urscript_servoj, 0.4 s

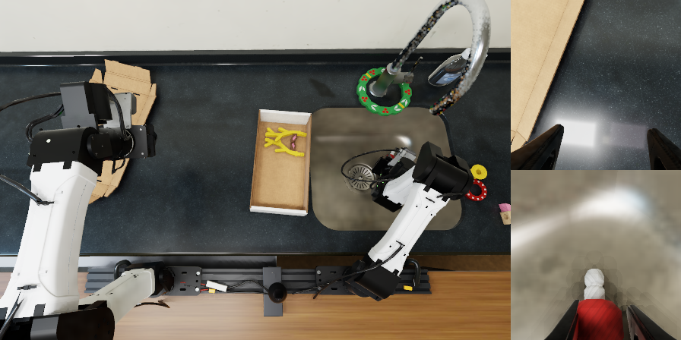R joints -32 161 56 69 -4 -2, 394 -489 -186, 71 -38 -59, -47 -88 0, 31. L joints 5 79 72 -58 2 4, 326 273 192, 42 0 -91, 0 -100 0, 61. Camera 90 1 780, 26 1 -96, 0 -100 -1
servoj([-0.5574, 2.8056, 0.9796, 1.2046, -0.0629, -0.0340]) # right
rq_move(172) # right
servoj([0.0925, 1.3860, 1.2644, -1.0038, 0.0348, 0.0777]) # left
rq_move(93) # left

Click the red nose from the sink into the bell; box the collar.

rq_move(194) # right
rq_move(94) # left
